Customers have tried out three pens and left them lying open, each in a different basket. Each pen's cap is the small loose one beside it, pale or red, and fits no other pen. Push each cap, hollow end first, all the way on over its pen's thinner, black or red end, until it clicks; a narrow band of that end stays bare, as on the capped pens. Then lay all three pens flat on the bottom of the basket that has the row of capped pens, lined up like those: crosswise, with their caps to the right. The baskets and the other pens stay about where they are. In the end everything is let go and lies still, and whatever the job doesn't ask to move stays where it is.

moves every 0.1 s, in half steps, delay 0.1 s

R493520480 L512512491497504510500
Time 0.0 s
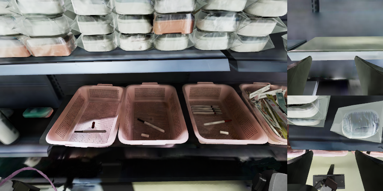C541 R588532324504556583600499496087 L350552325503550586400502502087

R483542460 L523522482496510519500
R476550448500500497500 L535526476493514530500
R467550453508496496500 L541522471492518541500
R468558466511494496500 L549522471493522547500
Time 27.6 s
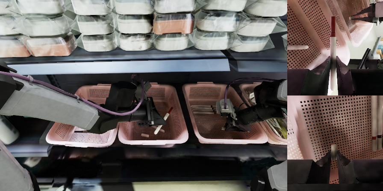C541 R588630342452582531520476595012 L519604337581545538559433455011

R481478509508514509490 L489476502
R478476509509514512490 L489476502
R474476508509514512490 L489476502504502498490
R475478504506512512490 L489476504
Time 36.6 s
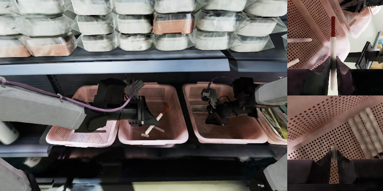C541 R571632354447573543552488585011 L511602335582546534557434451010

R494476511509498504490
R497486508505498504490
R498492506
R501494506
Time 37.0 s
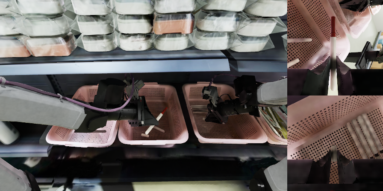C541 R570630355445571545551486585011 L511602335582546534557434451010

R502494507
R502496507
R501496506
R502498504
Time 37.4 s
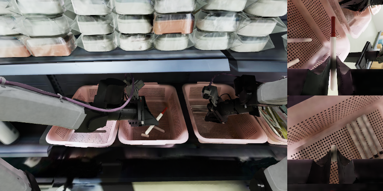C541 R570629355444570545551486585011 L511602335582546534557434451010

hold
hold
hold
hold
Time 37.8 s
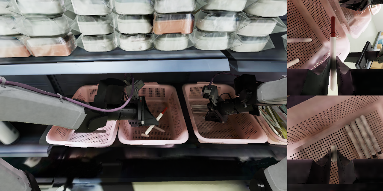C541 R570629355445570545551485585011 L511602335582546534557434451010

hold
R497490490500514507490 L500500497498502499490
R493478482502528514490 L501500496
R489472472500540520490 L500500493497504500490
R485482457493546527490 L503498490496504499490
R486494458486550529490 L501498488496506499490
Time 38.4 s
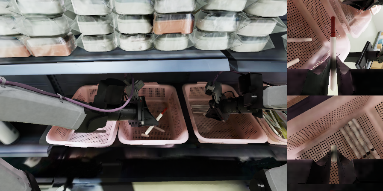C541 R568622355447562558563482576011 L511602335582546534557434451010

R485500459483552533490 L501498486494506498490
R485500464482552531490 L502500484494508498490
R486502465482552531490 L501502481493508500490
R491504468482554531490 L501504481493508500490
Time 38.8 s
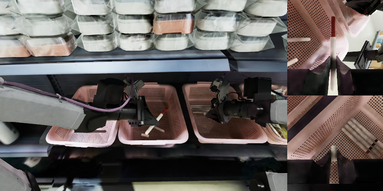C541 R565618351453556569580494560011 L511601334583545532555433450010

R496508472483554530490 L500504480493506500490
R499510472485556531490 L500504480493506500490
R502510474485556531490 L499502482493506500490
R505510474486556532490 L500502483493508500490
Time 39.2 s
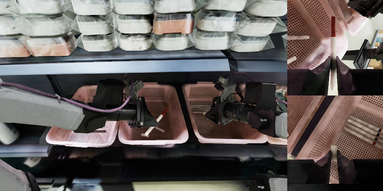C541 R562615348462551577591507540011 L511601333584545531555432451010

R507508478489556532490 L501504481490508500490
R507506478491554533490 L500504480490508500490
R507504480493554532490 L501502481491508498490
R506502482492554534490 L501502481493508500490
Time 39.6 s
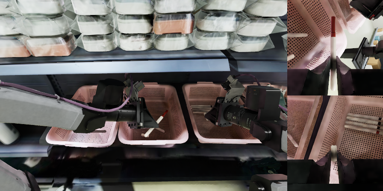C541 R559611346471546584595522520011 L511601331584546528554431451010

R504502481492554534490 L501502481493508500490
R502502484491556536490 L500502480493506500490
R501502486491556536490 L500502480493506500490
R498502489489558534490 L501504478490508500490
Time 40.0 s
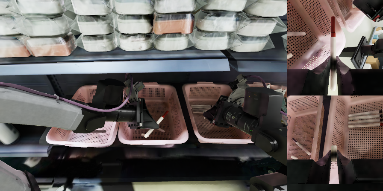C541 R555606344480544588592538501011 L511601330585546527553430452010

R497498490491558533490 L501506478490508500490
R491490496493560532490 L502506477492508501490
R486478502497560530490 L502506477493508500490
R476474509498562526490 L502506477493508500490
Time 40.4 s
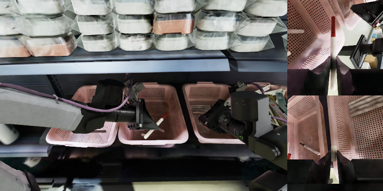C541 R548606341490548587584551482011 L511601329585546525552429453010

R468482509496564522490 L502508477493508500490
R461484516499562519490 L502506477493508500490
R463480523504560518490 L504506478493508500490
R468478526508554516490 L504504478493508500490
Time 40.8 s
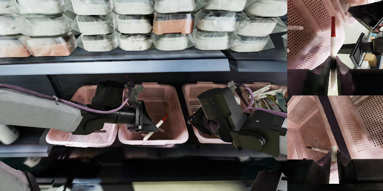C541 R538606340505557582576551459011 L510602327585547523552428453010

R483476523512542514490 L504504481496508499490
R486480522513534512490 L503504482496508499490
R487488518511528508490 L503506482496506499490
R484492515508524506490 L505504484496506499490
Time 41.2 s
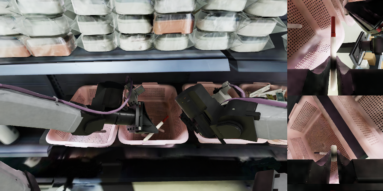C541 R532604343514557581566555449011 L510603326585547521551428453010

R487494515508522503490 L503504485496506499490
R489492514508518503490 L504502488496506499490
R490494513509516502490 L504502488496506499490
R492494511507516500490 L504502488496506499490
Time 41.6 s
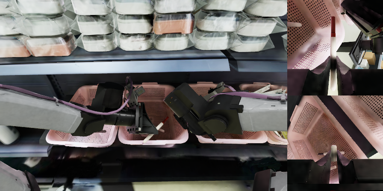C541 R529604344517559579561557445011 L510603326586547521551428454010

R490496510508514499490 L504502488496506499490
R492494511508514499490 L504504488497506500490
R498496509508512499490 L503504492
R503496510510510497490 L502504494
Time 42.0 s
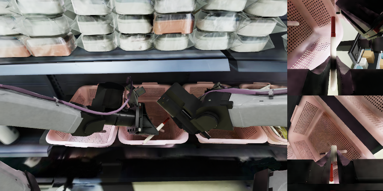C541 R526604345519560578558557442011 L511603325586547518550427453010

R507496508508508496490 L501504498
R507496508509506494490 L500504500
R507496508509506494490 L500504500
R507496508508506493490
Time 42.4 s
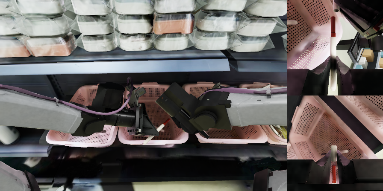C541 R527604345520559578558558442011 L511603324586547517549427453010

R507498508506504495490
R504496505505502496490
R503496502
hold
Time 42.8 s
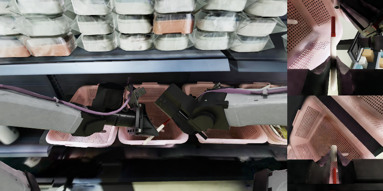C541 R527603346523556580558558442011 L511603324586547517550427453010

hold
hold
hold
R500504497
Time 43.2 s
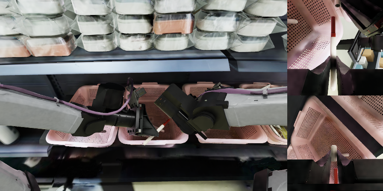C541 R527603346523555580558559443011 L510603324586548517550427453010

R501504498
R501504498
R502504497
R502504497
R498508499
R494514498499500502490
R494514498
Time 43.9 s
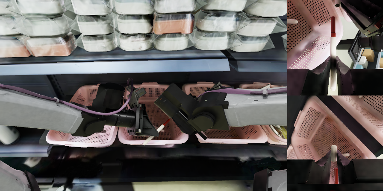C541 R527603347522555580557559443011 L510603324586548517550427453010

R493518492
R493518490
R494516491
R499514494
